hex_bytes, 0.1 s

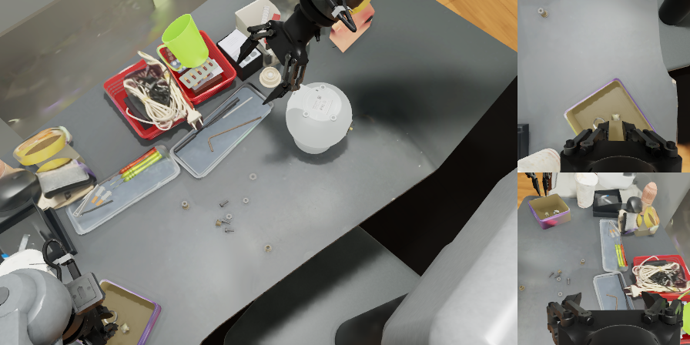R -13 728 462, -58 78 -25, -53 -13 84, 89. L -256 865 64, 9 99 6, 54 0 -84, 21. Camera 973, 0 93 37, 100 0 0

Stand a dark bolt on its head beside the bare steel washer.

8677518F48627F97FF000800800800800800800C39
